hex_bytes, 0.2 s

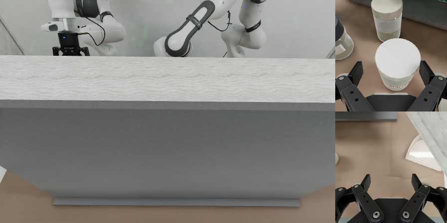R -411 606 684, 0 88 -47, -100 0 0, 87. L 93 759 599, 36 59 -72, -90 2 -44, 88. Camera 879, 1 80 60, 100 -1 0

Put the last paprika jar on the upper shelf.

8008008008008008000028028028A1800800800000
